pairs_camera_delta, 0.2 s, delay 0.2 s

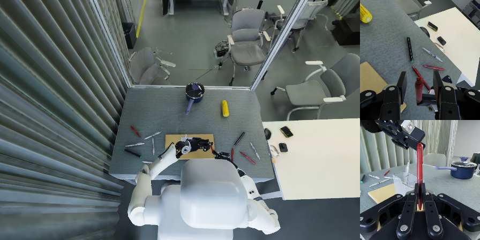R 228 217 1130, -68 -64 36, 73 -60 31, 9. L 186 142 1077, 84 -6 54, 52 37 -77, 38. Camera 1259, -2 -47 -88

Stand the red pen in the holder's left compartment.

R: position x=-5 y=-9 z=-7 rotation rx=+0.1 ry=+0.0 rz=-0.1 grip=-9 | L: rotation rx=+0.0 ry=-0.1 rz=-0.1 grip=+1
